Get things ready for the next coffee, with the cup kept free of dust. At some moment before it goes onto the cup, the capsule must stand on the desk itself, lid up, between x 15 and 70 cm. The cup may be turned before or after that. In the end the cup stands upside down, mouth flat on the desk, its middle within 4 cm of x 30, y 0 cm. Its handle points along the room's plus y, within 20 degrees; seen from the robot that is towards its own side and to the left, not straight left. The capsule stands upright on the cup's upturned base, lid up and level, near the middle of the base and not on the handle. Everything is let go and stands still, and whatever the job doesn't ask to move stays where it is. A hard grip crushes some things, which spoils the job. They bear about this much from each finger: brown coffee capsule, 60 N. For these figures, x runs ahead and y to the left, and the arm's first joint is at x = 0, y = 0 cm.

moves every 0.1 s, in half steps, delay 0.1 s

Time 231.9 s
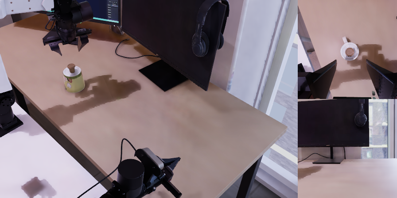C541 R425671511486594531591500541062

hold
hold
hold
hold
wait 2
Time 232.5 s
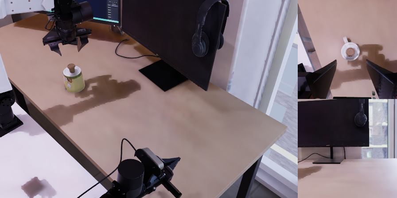C541 R425671511486594531591500542062

hold
hold
hold
hold
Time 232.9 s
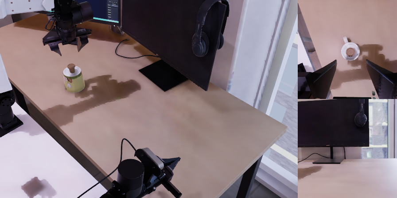C541 R425671511485594531591501542062

hold
hold
hold
hold
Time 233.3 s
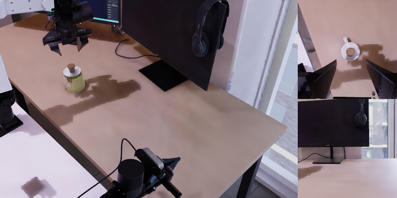C541 R425671511485594531591501542062

done
